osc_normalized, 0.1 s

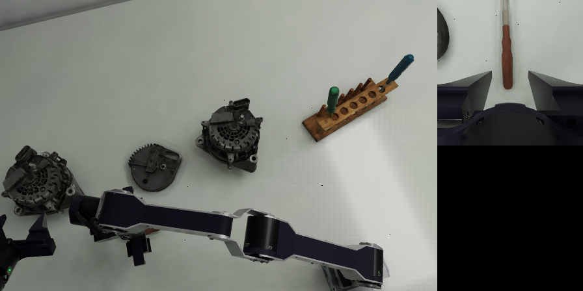R 217 165 67, 1 3 -100, -100 5 0, 49. L 267 345 240, 74 -16 -65, 21 98 0, 73. Camera 55 22 967, 33 -9 -94, -27 -96 0

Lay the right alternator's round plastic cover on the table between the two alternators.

[-0.016, -0.031, 0.106, 0.093, -0.016, -0.052, -0.14, 0.000, 0.000, 0.000, 0.000, 0.000, 0.000, -0.69]
